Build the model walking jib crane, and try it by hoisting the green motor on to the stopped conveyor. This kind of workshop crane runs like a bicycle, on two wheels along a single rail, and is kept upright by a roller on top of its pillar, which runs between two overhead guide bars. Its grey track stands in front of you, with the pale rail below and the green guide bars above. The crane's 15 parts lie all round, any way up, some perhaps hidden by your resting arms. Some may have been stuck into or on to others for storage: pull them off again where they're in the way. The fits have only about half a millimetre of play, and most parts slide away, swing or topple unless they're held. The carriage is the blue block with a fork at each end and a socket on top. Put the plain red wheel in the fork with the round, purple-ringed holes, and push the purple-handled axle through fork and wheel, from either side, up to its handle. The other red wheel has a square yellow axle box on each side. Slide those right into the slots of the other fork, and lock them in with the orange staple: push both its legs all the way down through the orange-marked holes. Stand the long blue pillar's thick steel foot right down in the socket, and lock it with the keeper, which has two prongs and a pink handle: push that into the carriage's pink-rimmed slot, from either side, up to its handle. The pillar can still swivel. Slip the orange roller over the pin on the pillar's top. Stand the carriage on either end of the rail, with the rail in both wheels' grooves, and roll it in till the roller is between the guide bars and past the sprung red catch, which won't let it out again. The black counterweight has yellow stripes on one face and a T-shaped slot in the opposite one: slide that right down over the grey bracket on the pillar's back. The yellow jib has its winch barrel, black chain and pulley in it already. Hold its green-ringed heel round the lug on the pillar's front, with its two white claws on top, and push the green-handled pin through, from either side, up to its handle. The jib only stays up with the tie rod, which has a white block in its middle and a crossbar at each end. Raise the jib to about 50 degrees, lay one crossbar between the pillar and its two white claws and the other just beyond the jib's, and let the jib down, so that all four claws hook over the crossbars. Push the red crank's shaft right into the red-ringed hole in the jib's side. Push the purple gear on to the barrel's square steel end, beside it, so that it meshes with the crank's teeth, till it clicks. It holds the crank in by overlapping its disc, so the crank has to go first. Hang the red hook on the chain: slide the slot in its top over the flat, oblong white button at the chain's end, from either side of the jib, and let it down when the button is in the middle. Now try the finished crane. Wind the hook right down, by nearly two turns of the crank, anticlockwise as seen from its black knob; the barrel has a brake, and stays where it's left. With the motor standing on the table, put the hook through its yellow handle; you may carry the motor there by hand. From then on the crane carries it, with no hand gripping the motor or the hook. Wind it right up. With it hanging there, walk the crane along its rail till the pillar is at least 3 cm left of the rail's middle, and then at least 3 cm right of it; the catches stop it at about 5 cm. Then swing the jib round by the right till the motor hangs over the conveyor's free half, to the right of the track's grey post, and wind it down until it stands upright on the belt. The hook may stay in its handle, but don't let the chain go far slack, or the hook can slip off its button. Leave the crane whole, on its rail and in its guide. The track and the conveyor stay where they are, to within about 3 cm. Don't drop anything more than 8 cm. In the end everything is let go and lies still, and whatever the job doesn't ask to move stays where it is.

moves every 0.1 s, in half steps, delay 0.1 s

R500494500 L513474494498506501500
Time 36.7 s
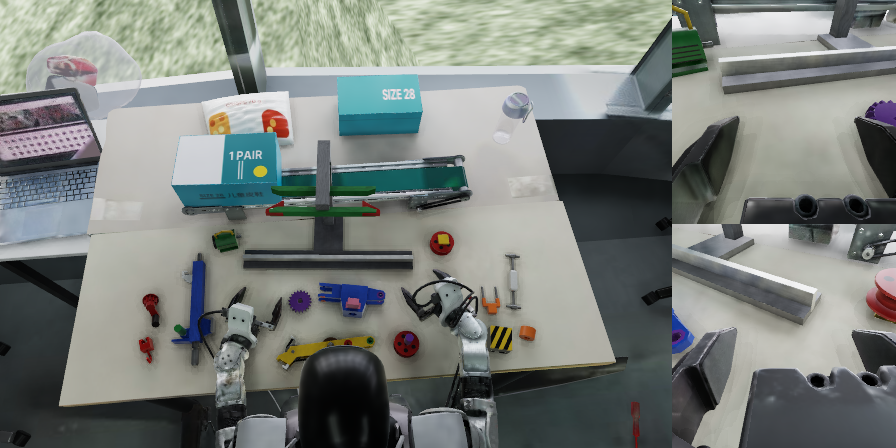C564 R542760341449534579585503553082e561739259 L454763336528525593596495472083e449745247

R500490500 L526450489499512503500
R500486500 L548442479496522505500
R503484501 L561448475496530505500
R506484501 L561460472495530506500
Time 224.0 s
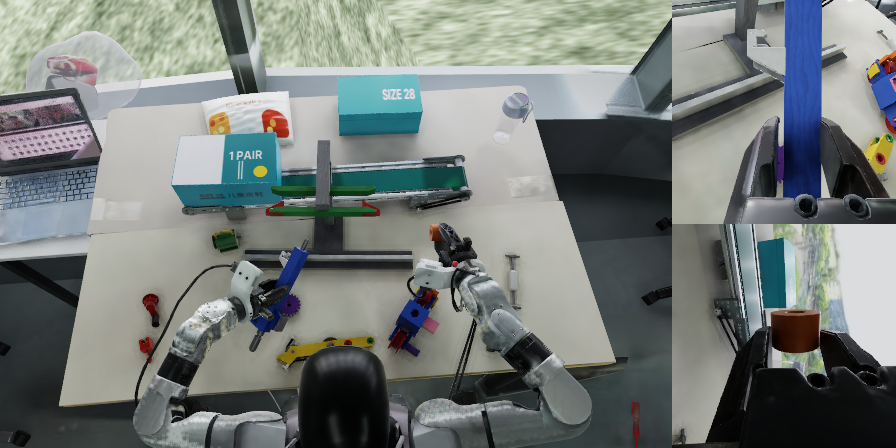C564 R545706349470533589497406534031e580686268 L471738332567550555573470439024e423713265

R460480508521468471490 L531476506513512491490
R461482507521470471490 L532478507513512491490
R460484506521470471490 L531478506513512491490
R459484504522470472490 L531476506513512491490
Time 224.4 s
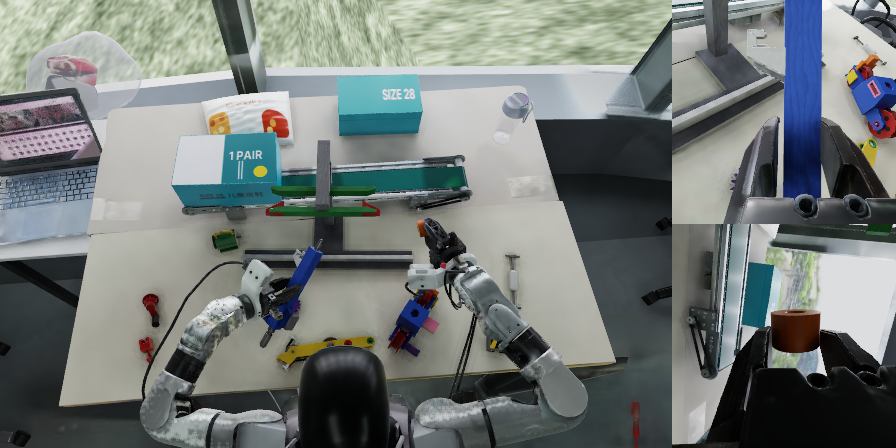C564 R538704351459529586476405520031e580689271 L478736332575543551565468431024e424716268

R461486503522468472490 L531476506513512491490
R460488501521468471490 L532476507514512493490
R460490499521468471490 L532478507514512493490
R459492497521470471490 L529478507512512492490
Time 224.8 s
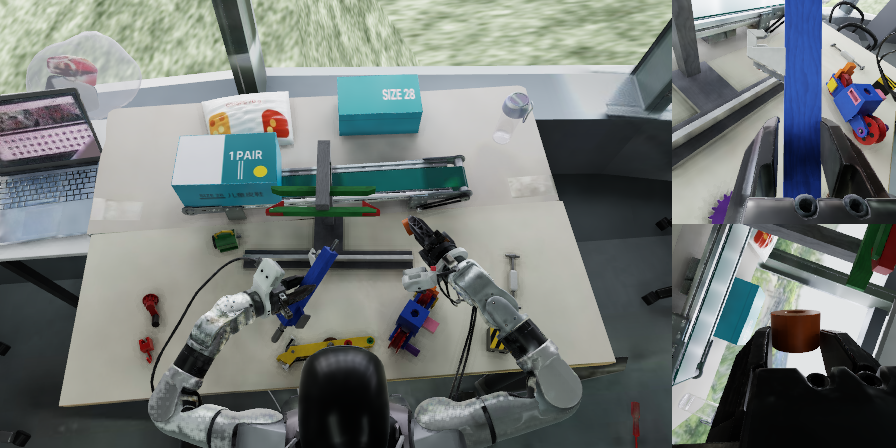C564 R532702351449526582460409504031e579691274 L485734332580537547558469425024e426719270

R459494497521470471490 L529478507512510492490
R456492496521468474490 L527478508513510491490
R458494495521470474490 L527480508512510489490
R461496496519472475490 L523480508512508492490
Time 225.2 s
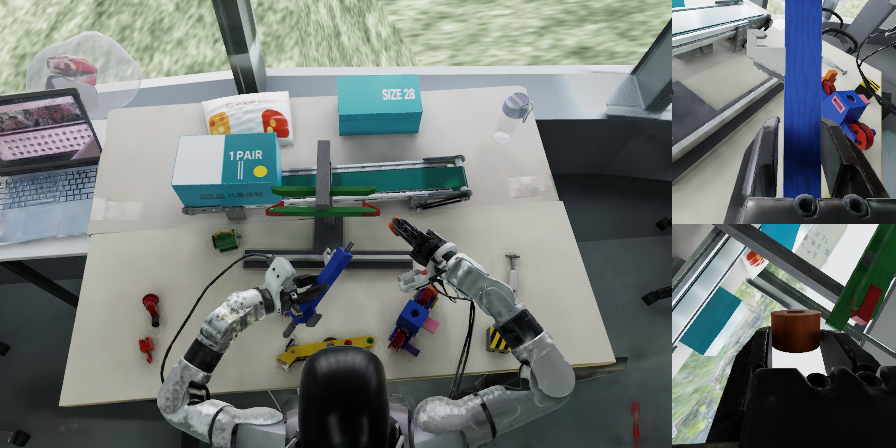C564 R524701351438527574444419483031e578693278 L493732331587530540548470418024e428721274

R469496494514480481490 L514482510508506494490
R477500494509486489490 L506484508508502497490
R478502493507490495490 L501486509507500495490
R477502492505490497490 L503486508507500495490
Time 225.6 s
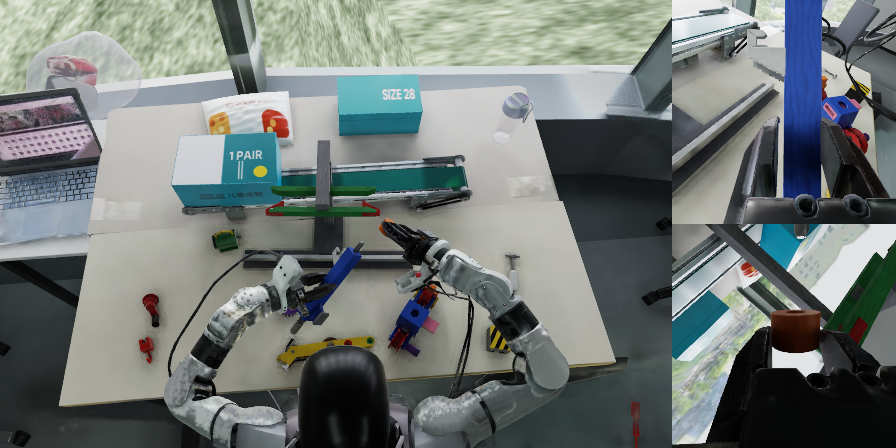C564 R521701350434529570439425474031e577693281 L495731331589527537545471415024e430723276

R476502490505492497490 L503484508507502495490
R476502490505492497490 L501486509508500497490
R476500490506492498490 L501484509508500497490
R481498494504494499490 L500486510507500495490
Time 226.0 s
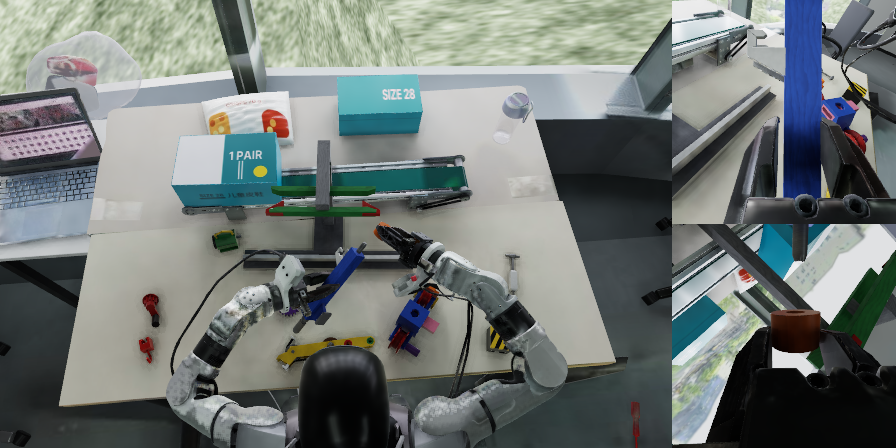C564 R518703349433530568438428470031e576694282 L497730331590526536543471414024e431723277

R485496496 L497486509505498497490
R488494496 L494486509
R491494497 L494486509
R491492497 L495486506
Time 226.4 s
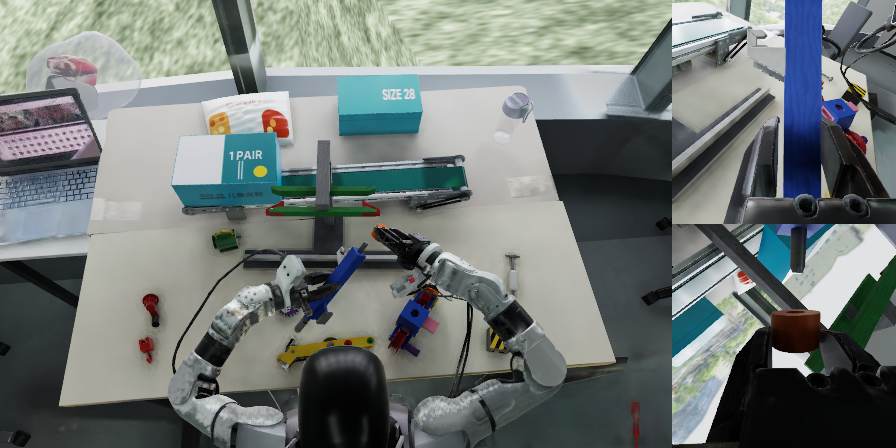C564 R517703348432530567437429469031e576694282 L497731332590525536542471414024e431724277

R492492498 L495486506
R492494498 L495486506
R492492498 L495486506
R491492497 L495486506
R491494497 L495486506
R491492497 L495486506
R491492497 L495488506
R492492498 L495488506
R492492498 L495488506
R492494498 L495488506
R491492497 L495488506
R491492497 L496490505
R491492497 L498494504
R491492497 L497496502
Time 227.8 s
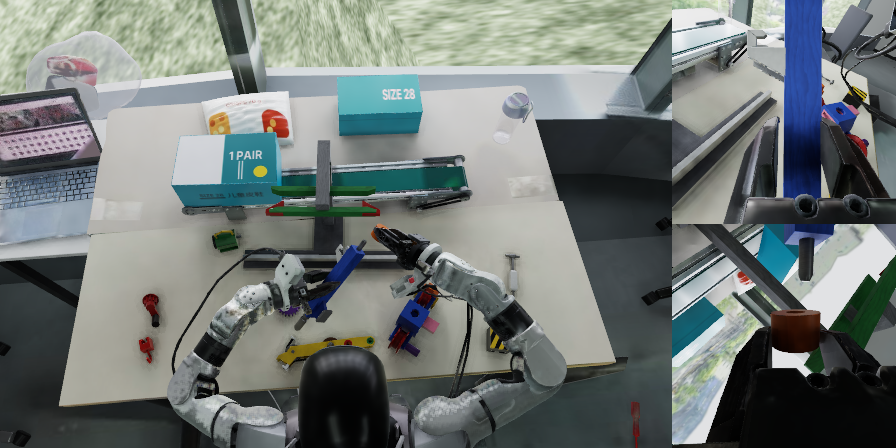C564 R517703348432530567437429469031e576694282 L497729332590524537543472414024e431723277

R492492498 L498498501
R492492498
R493494497
R493494497
R494492499
R494494499
R494494499
R494494499
R494494499
R493494497
R494494499
R494494499
R494494499
R494494499
R487496499
R480498499501496502490
R483498500
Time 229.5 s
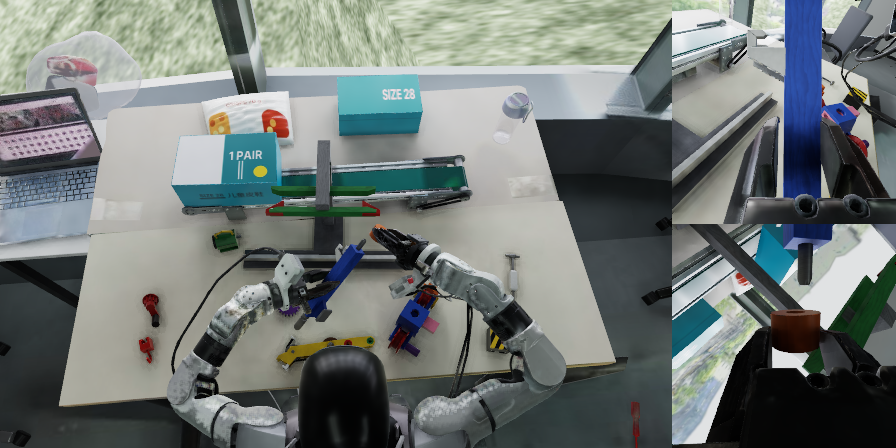C564 R516704348431529567438428468031e576694282 L497729332590523537543473414024e431723277

R483498500500498500490
R483498500498498501490
R482498498
R482498498
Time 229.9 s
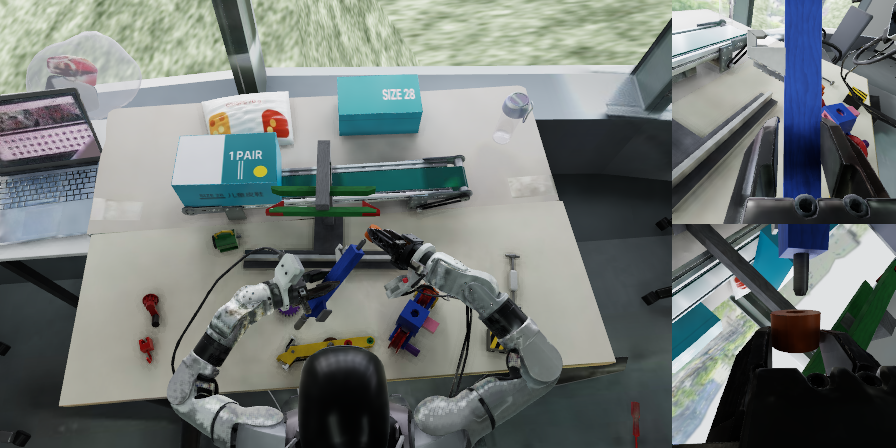C564 R514704348431530566438428468031e575695284 L497729332590523537543473414024e431723277

R480498499498496501490
R480498499
R487496499
R493496500
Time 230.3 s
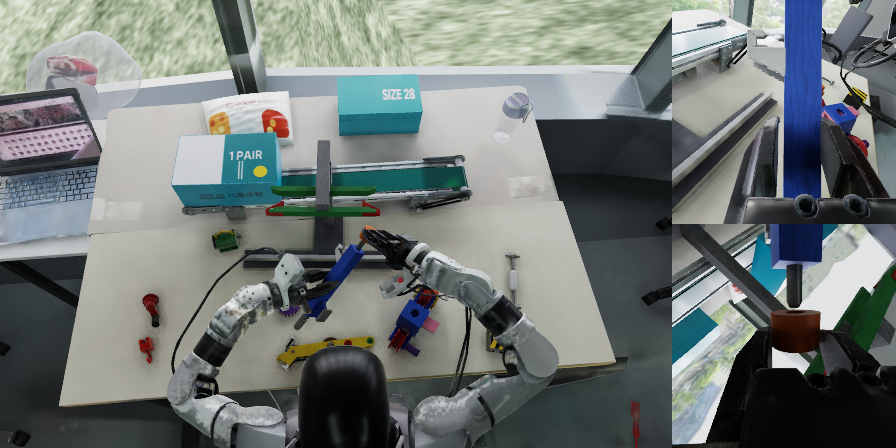C564 R512705348430531565438428468031e574696285 L497729332590523537543473414024e431723277

R494494499
R494494499
R493494497
R493494497
R493494497
R494494499
R494494499
R494494499
R494494499
R494494499
R494494499
R494494499
R494494499
R494494499
R494496499
R496498498
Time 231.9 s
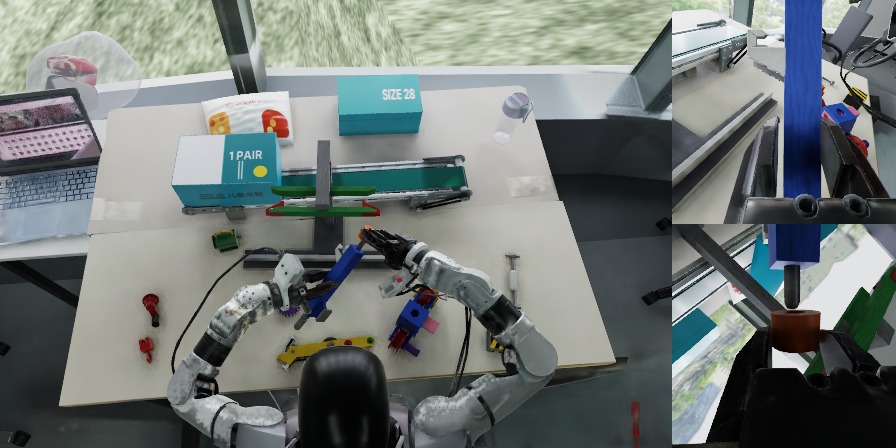C564 R511705348430531564438428468031e574696286 L497729332590523537543473414024e431723277

hold
hold
R500500500
R502504499499500503490
R502504499
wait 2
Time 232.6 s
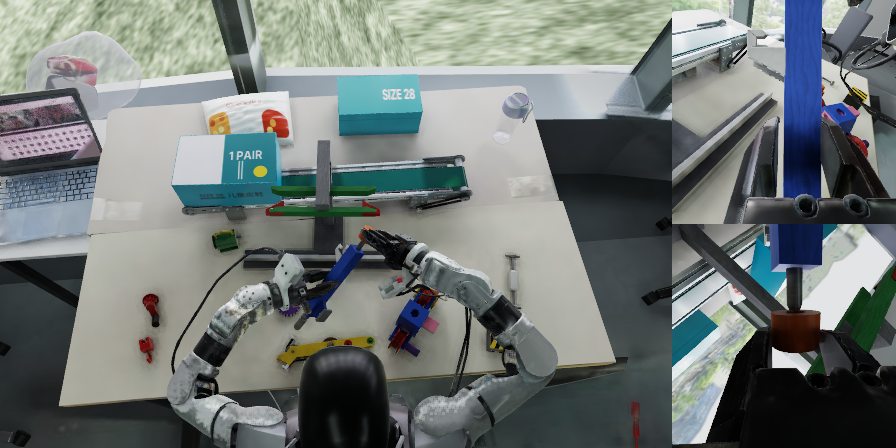C564 R511705348430531564439427468031e574696285 L497729332590523537543473414024e431723277

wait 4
R499502498
R498504497501502502490
R495506496
R495504496
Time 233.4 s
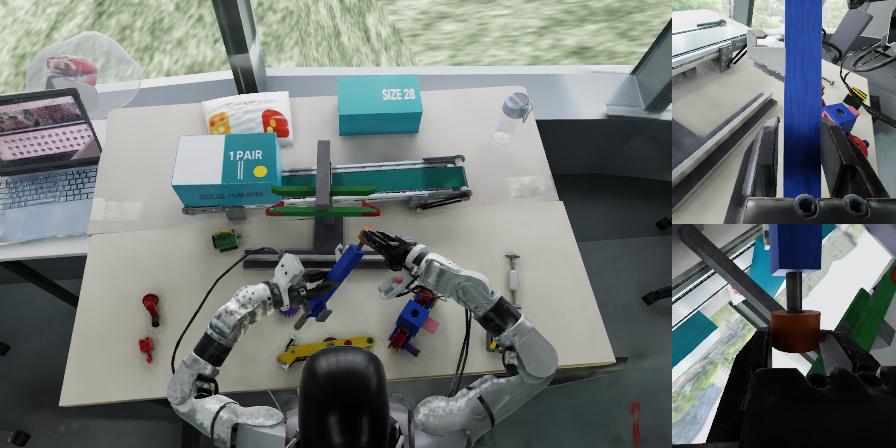C564 R511706348430530565440427469031e574696285 L497729332590523537543473414024e431723277

R496502498
R495506496
R491510494
R489512491
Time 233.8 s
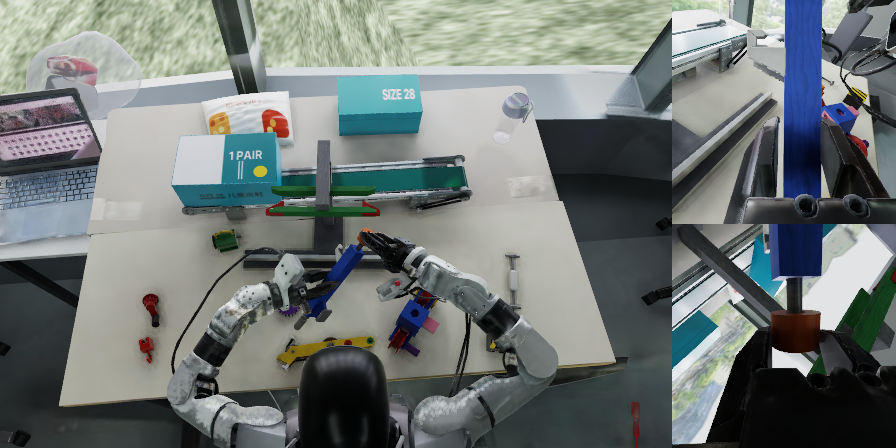C564 R511706347430529565440427469031e575697285 L497729332590523537543473414024e431723277

R490510492
R490510492
R487512492
R490512492
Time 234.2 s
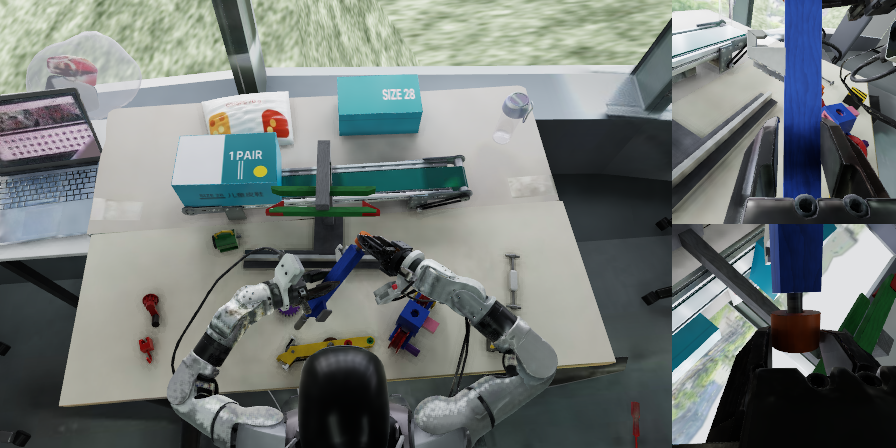C564 R509708346430529566440427469031e575698285 L497729332590523537543473414024e431723277

R490512492
R489512491
R490510492
R492506496
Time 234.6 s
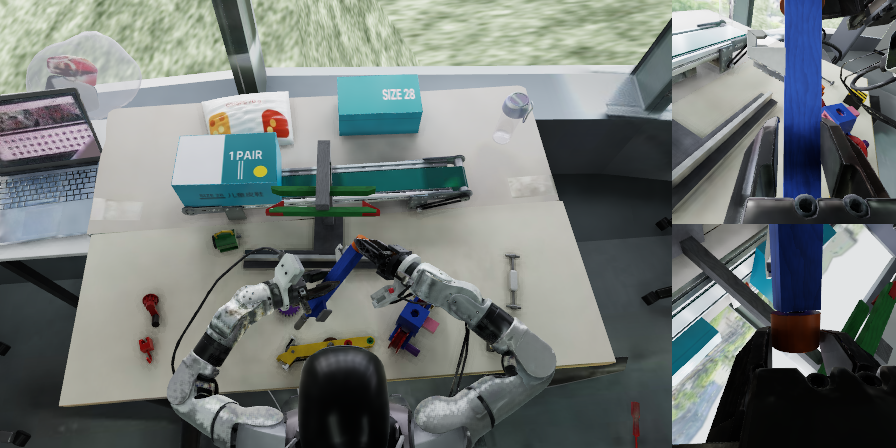C564 R508709345430529566440427469031e575699285 L497729332590523537543473414024e431723277

R495504496
R495504496
R495504496
R495504496
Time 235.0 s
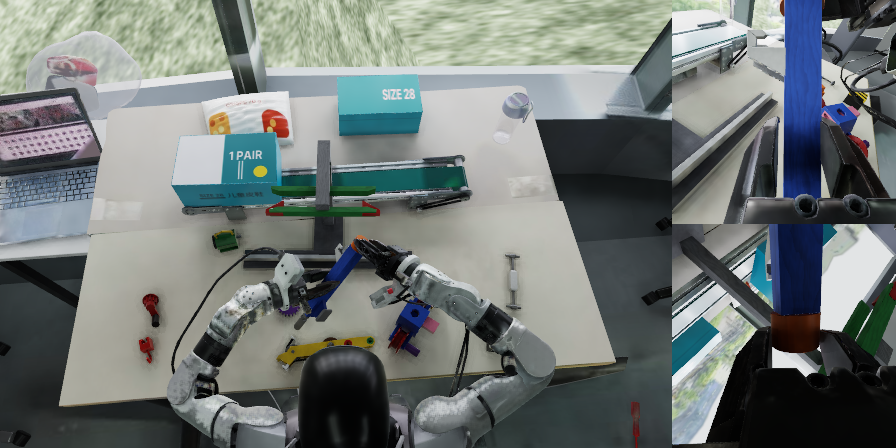C564 R508710345431529566440427469031e575699285 L497729332590523537543473414024e431723277

R495504496
R495504496
R495504496
R495504496
R495502496
R495502496
R497502495
R497502495
R497502495
R495502496
R496502498
R498502497
R496502498
R495502496
R496502498
R498502497
R498502497
R495502496
R496502498
R498502497
R496502498
R495502496
R496502498
R496502498
R496502498
R496502498500498500516
R496502498500498500516
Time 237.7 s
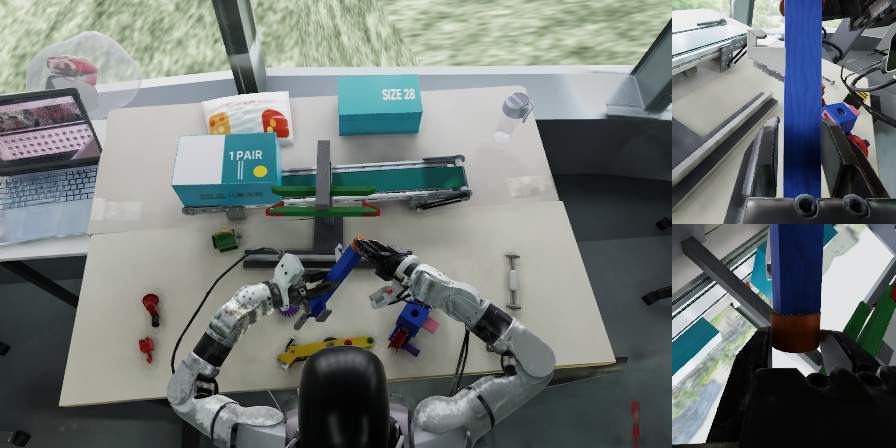C564 R508710345431529566440427469033e575699285 L497729332590524537543473414024e431723277

R498502497500498500513
R505496504 L498504501
R505496504 L498504501
R506496505
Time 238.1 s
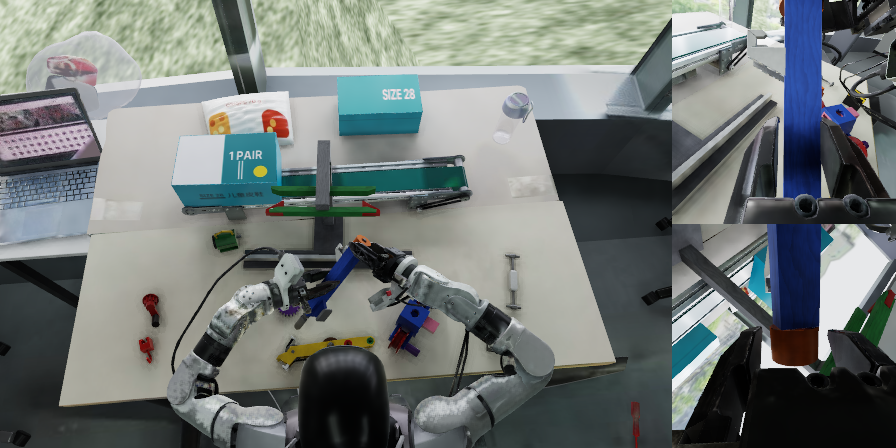C564 R507711344429529564440427468046e574699285 L497728332590523537542473414024e431723277

R506496505 L498504501
R506496505 L498504501
R506496505
R506496505
R506496505
R505498504
R502498503
R502498503
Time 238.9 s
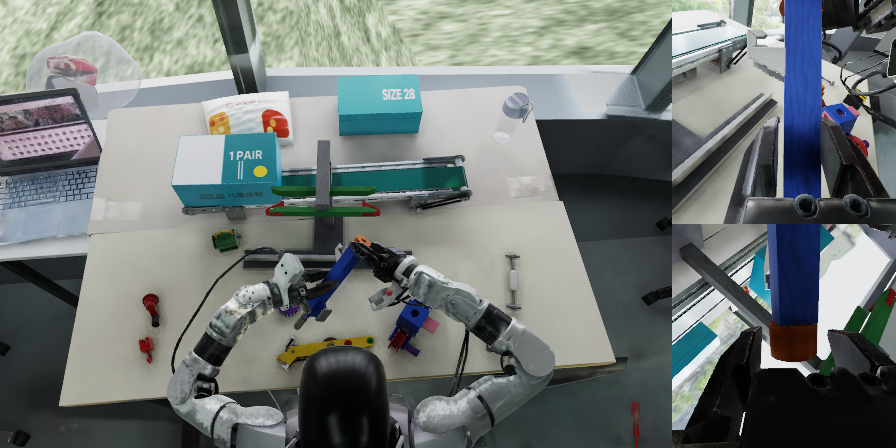C564 R507710344429529565440427468046e575699285 L497729332590523537543473414024e431723277

hold
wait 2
R525492483498502501500 L508496497502502496490
R544486462 L514492495504506495490
R533484463 L512492496504504495490
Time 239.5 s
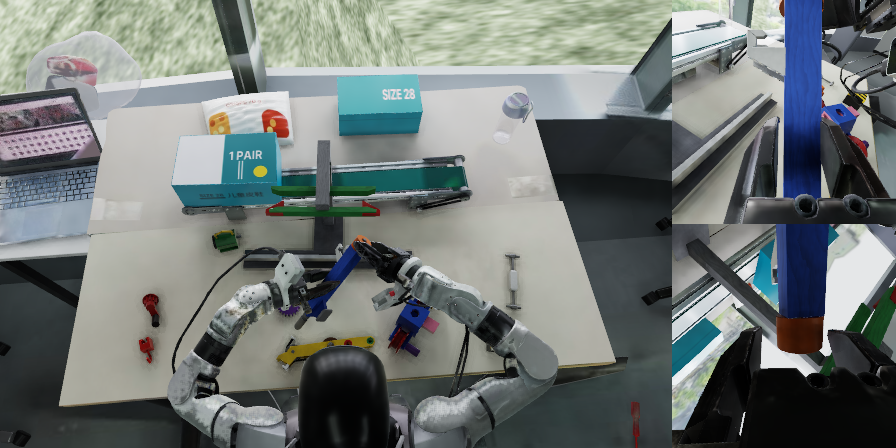C564 R511710344431530566438428469046e576698283 L497728332590522537542472414024e431724277

R524494461486504512500 L515486494504506492490
R530504460475512520500 L521482492506508488490
R537514462465520524500 L529478489507510485490
R526514467465518527500 L530478491509510484490
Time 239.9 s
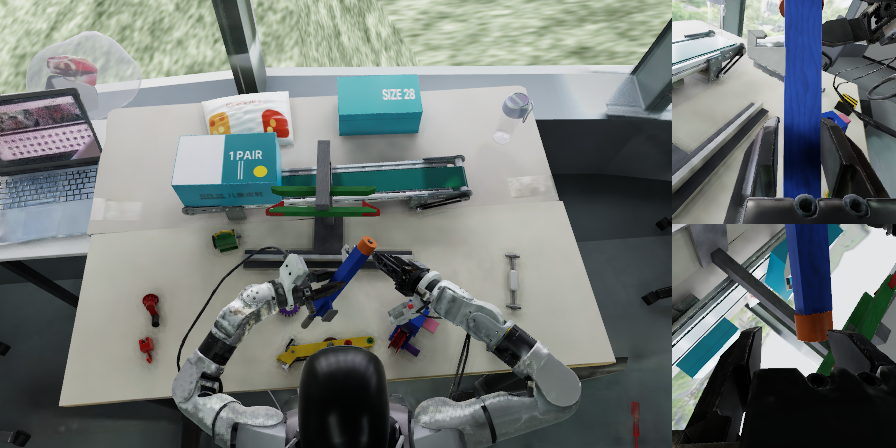C564 R519711336435534568441421483046e580690272 L501726331593515533536473411024e433725278

R522518475465520527500 L532478490509510484490
R526522477464522525500 L531478488510510486490
R524524478462522526500 L531478488510510486490
R526530477462522526500 L531478488509510484490
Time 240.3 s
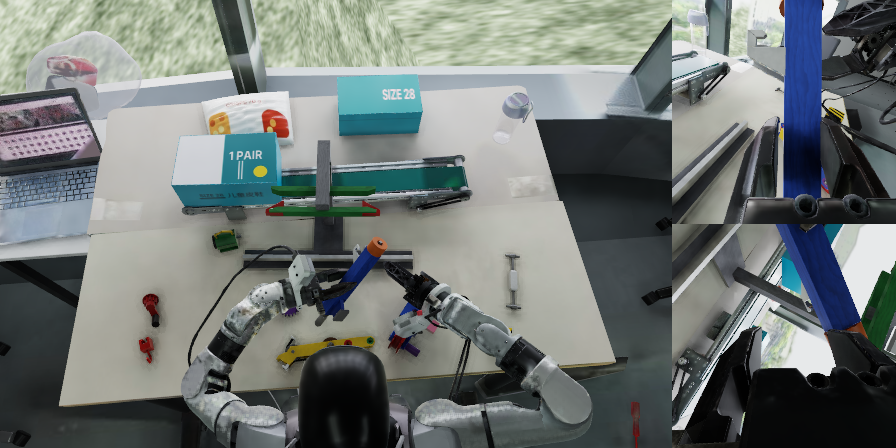C564 R524714332438539568452412506046e579684266 L507722330596505528529474408024e436728280

R526532477461522527500 L531478488509510484490
R528534478459524526500 L531478488509510484490
R528532478459524526500 L531476488510510486490
R527534476461524525500 L531478488509510484490
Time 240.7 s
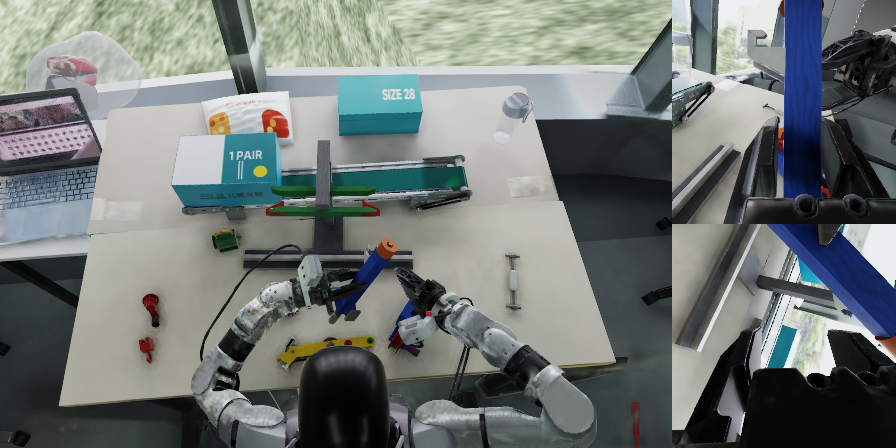C564 R529718329442545568466411530046e578680262 L513718328597495523521476405024e440731282

R527534476461524525500 L531478488509510484490
R530534477459524526500 L533478487509510484490
R530534477459526526500 L533478487510510486490
R534532479461526525500 L533478487510512486490
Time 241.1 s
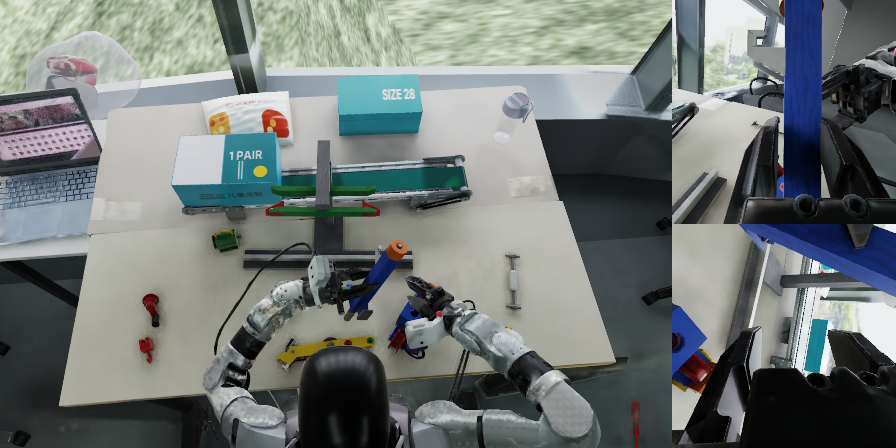C564 R532723325443551565481415549046e577677260 L517715327597486518515479403024e444732283

R533534477461526525500 L531480486510512486490
R535534476461526525500 L531480486509512484490
R535534476461526525500 L533480484509510484490
R533532477460528523500 L533478487509510484490
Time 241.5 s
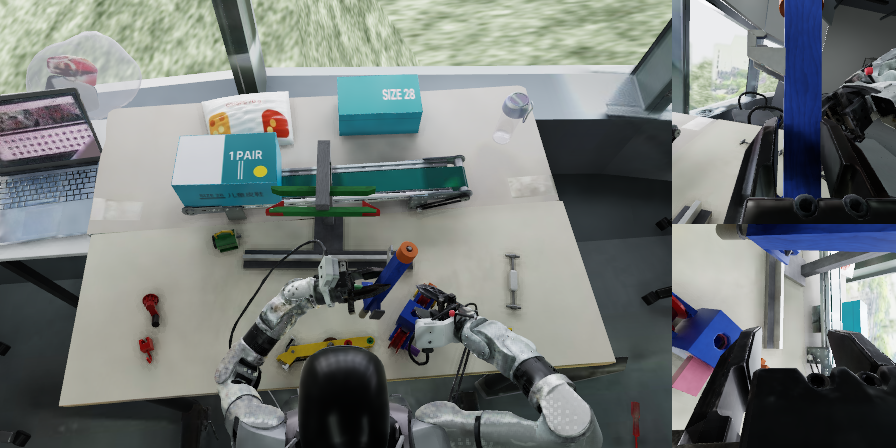C564 R537728321445557561499426568046e576675259 L523711325597477512507482402024e449734286

R533530477460528523500 L533478484510512486490
R533530477461528525500 L533478484510512486490
R535530476461528525500 L533480484510512486490
R535530476461528525500 L533480484509512484490
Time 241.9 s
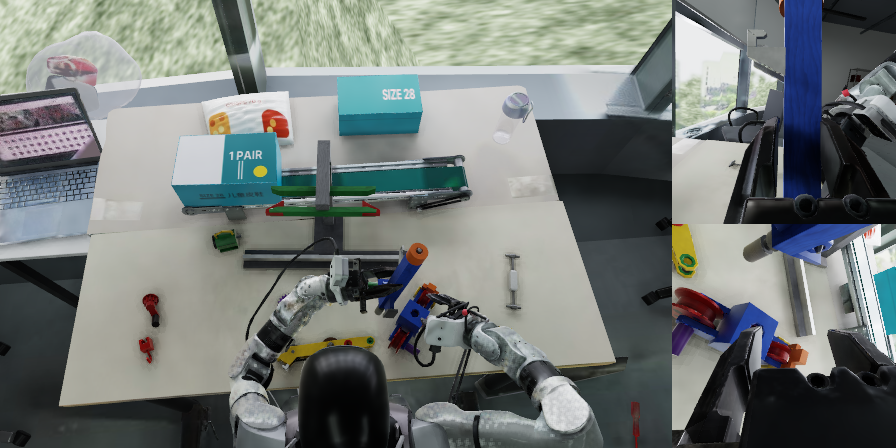C564 R542733317445563555518444581046e575674259 L528707324594468505500487401024e455735288

R535530476460528523500 L533480484509512484490
R535530476462528522500 L532480483510510486490
R535530476463528523500 L532480483510510486490
R533530477463528523500 L534482482510512486490
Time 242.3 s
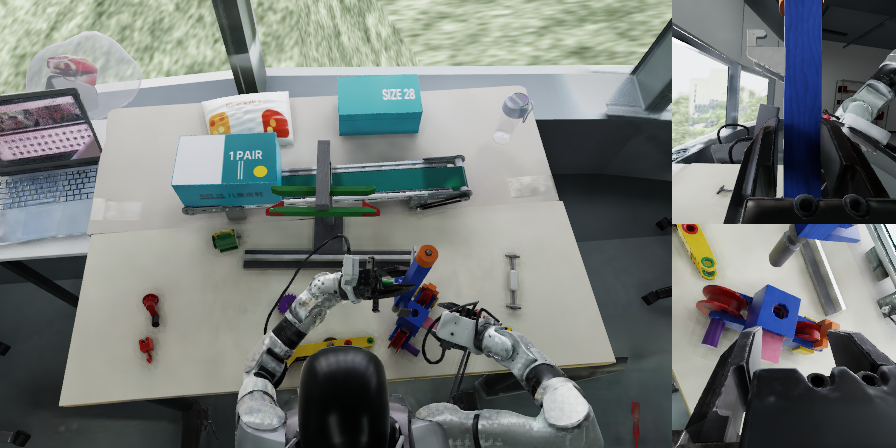C564 R546737313444567548535466587046e575674259 L533703322591459498494492401024e462735289

R531530478463528523500 L534490482510512486490
R528530481465526520500 L530500484508510487490
R524524486471520515500 L521504485506508491490
R516524491481516511500 L514506488505506497490
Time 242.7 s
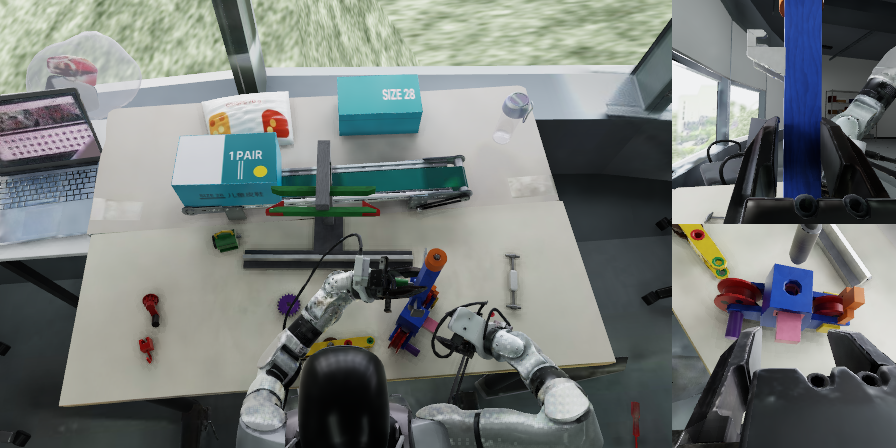C564 R550742310441569542548488587046e576676260 L538702321587451492489496401024e468734290

R509524496487512506500 L508506487504506499490
R505524497489510505500 L510504486
R506522498490510502500 L510504486
R504520499490510502500 L510506486
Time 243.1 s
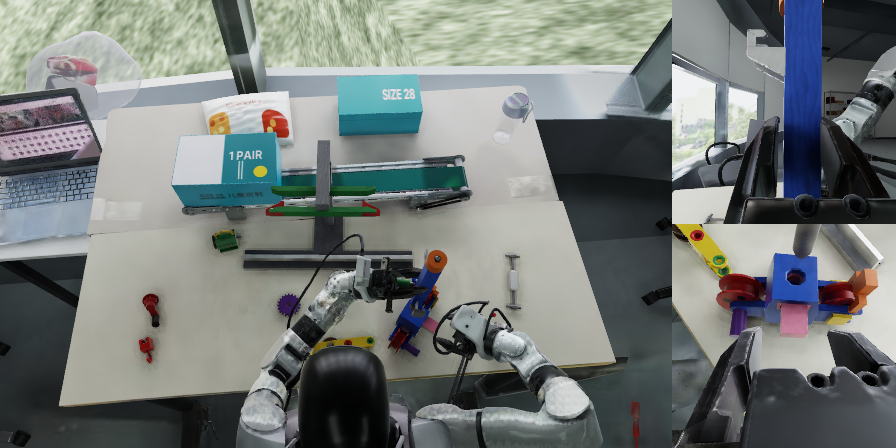C564 R550745309440569540552496585046e578679261 L538703321587451491488497401024e469734290

R503520501491510504500 L507506485
R503516501492508503500 L507504485
R506510501496506501500 L507502485
R507506500497506499500 L508500487
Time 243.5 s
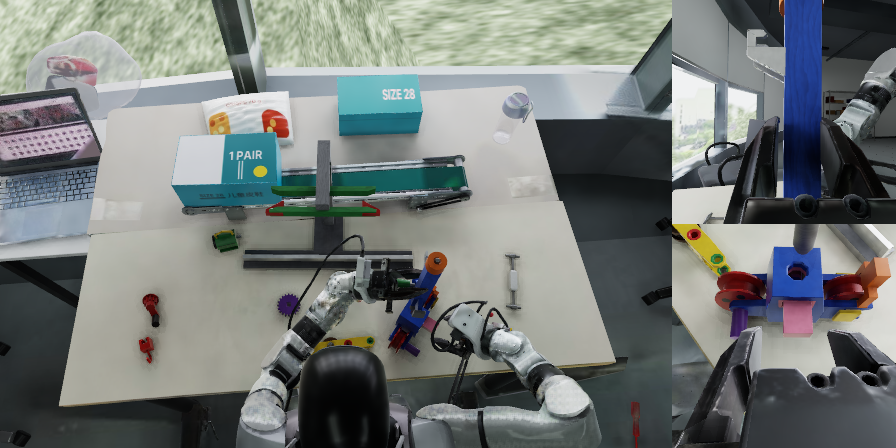C564 R549747309440570538554501584046e578680262 L538704321587451490488498401024e470735290

R507504500 L508500487
R506502498 L508500487
R506502498 L507498485
R506504498 L507498485
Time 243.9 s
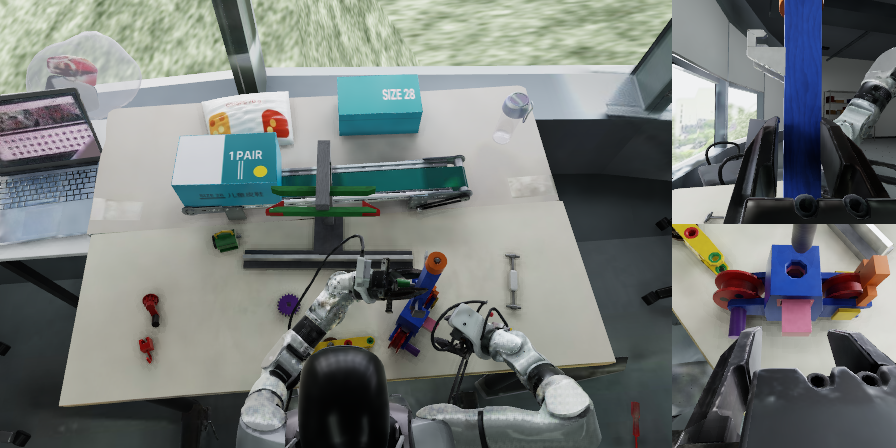C564 R550747310440570539555501584046e578681262 L539705321587451491488498401024e470735290

R506504498 L507498485
R506502498 L507498485
R506504498 L507498485
R506504498 L507498485
R506502498 L506496488
R506504498 L504496492
R506504498 L502498496
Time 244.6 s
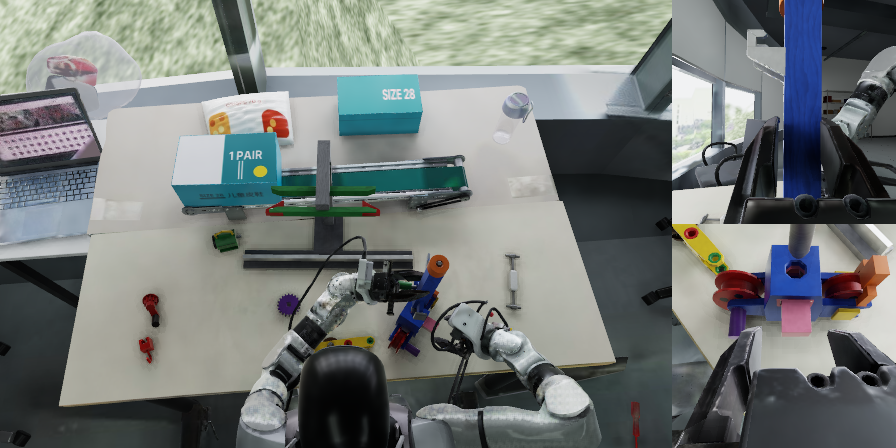C564 R550747310440570539555501584046e578681262 L539704320586451489486498401024e470735290

R506504498
R506502498
R506502498
R505504497
R505504497
R505504497
R505504497
R505504497
R505504497
R505504497
R505504497
R505504497
R507512495500504507500 L498508501499500498490
R509518496502506513500 L496516501499500496490
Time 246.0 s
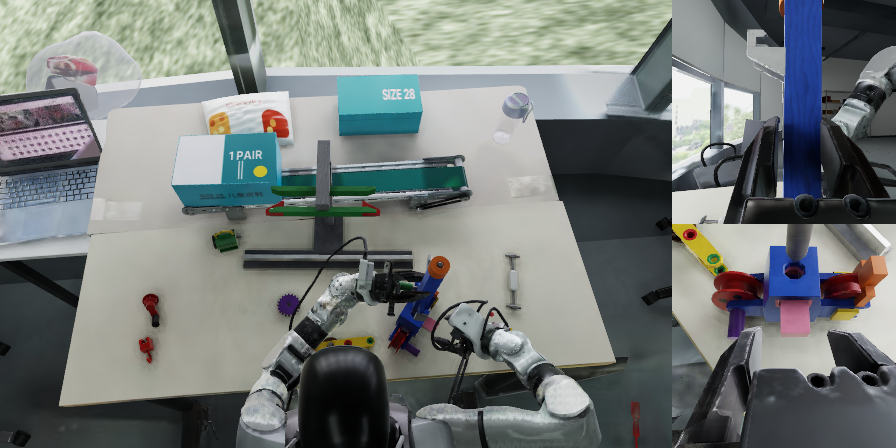C564 R550748310440569539556501583046e579681262 L539704319586451488486499401024e470735290

R501518502502506510500 L497522502
R495516506 L499526506
R488516508 L499522503
R490516507 L499520503
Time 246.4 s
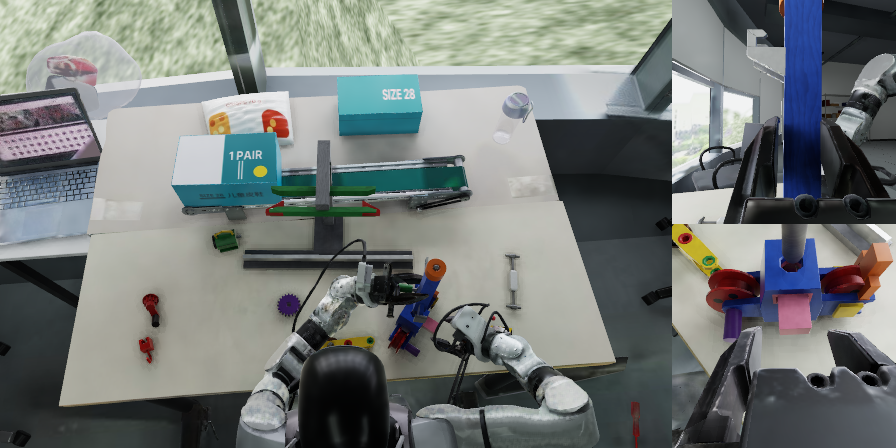C564 R549751310437565542559504581046e580685263 L539707319585448488486499401024e471736289

R490512507 L499516503
R490510507 L501516502
R490510507 L501516502
R490508507 L501514502
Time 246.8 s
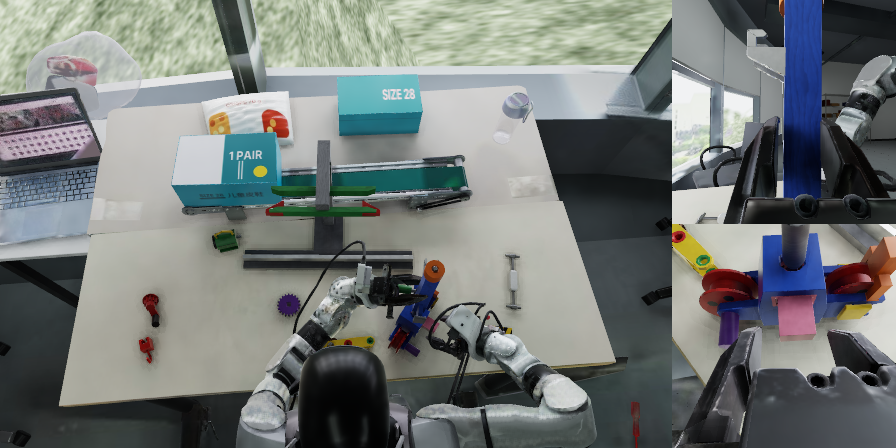C564 R547753311437566542559504581046e581687264 L539709319585448488486499401024e472736288

R492506506 L501512502
R496502505502498499460 L501510502
R499500503502498499460 L501508502
R498498501502498499468 L501506502
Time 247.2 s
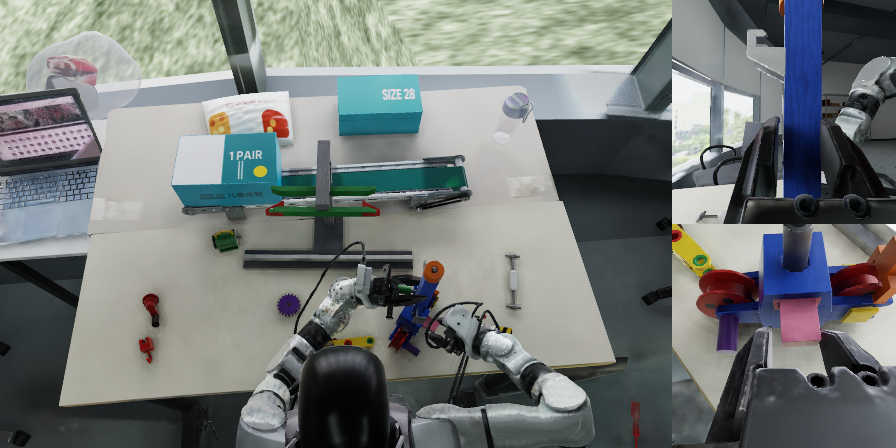C564 R547754312438566542559504581028e581688264 L539710319585448488486499401024e472736288

R497498499502496499477 L501506502
R497498499502496499477 L500506500
R498498501502498499477 L503506501
L503506501
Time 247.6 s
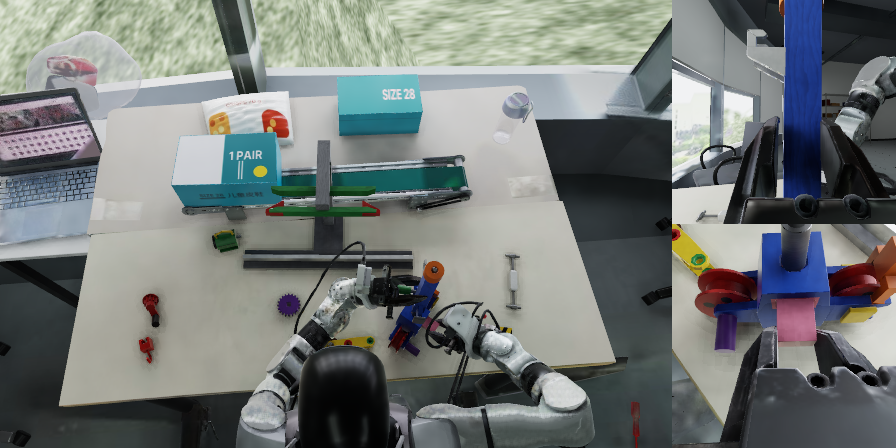C564 R547754312438566542559504581024e581688264 L539710319585448488486499401024e472736288

L500504500
L500504500
L500504500
L500506500
L500504500
L501504502
L501506502
L500506500
L501504502
L501504502
L500504500
L500504500
L502504499
L502504499
L502504499
L502504499
L502504499
L500504500
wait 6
L500504500
L500506500
R502500499 L500506500
R503500498 L500504500
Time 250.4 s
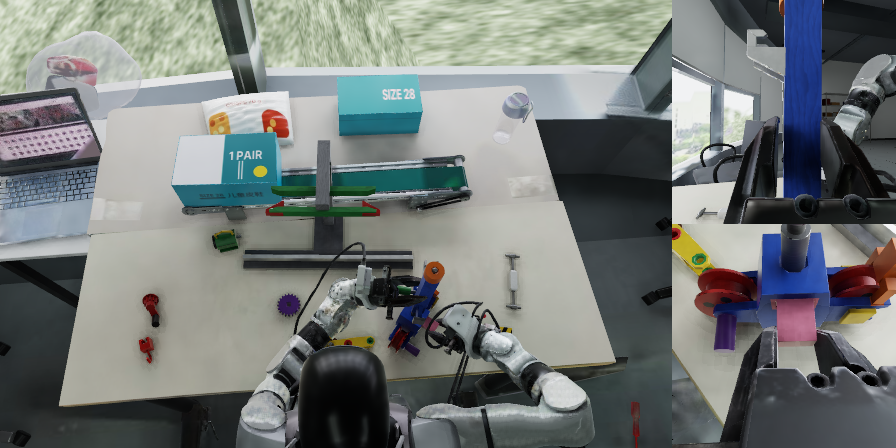C564 R547754312438566542558503581024e581688264 L539711319585449488486499401024e472736288

R505500497
R508500494
R510500493
R512500492 L501504502
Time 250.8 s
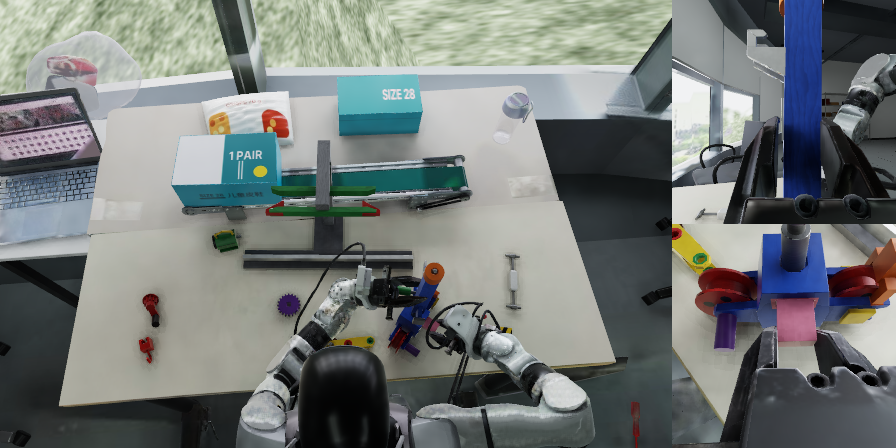C564 R547754312438566542558503581024e581688264 L539710319585449488485499401024e472736288

R513502491 L499504503
R516504489 L499504503
R520504486 L499504506
R521506485 L499504506
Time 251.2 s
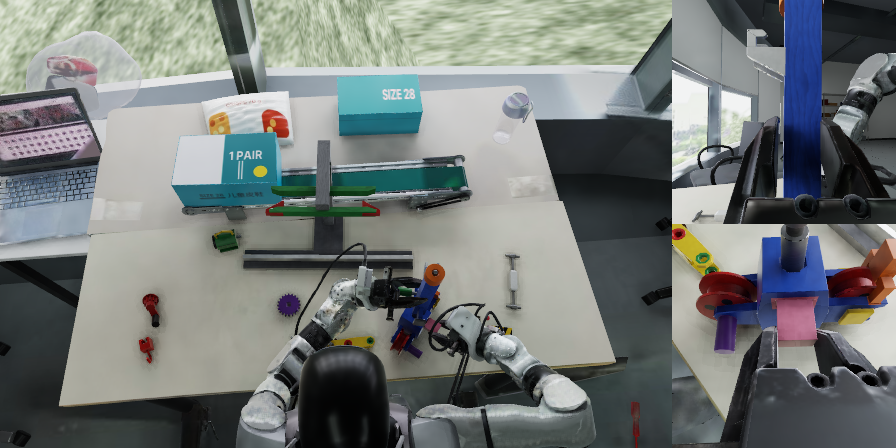C564 R549753311437565543558502582024e581688264 L539711318585449487485499401024e472736288

R520506486 L499502506
R520506484 L498502504
R519506485 L499504506
R515508487 L499502506
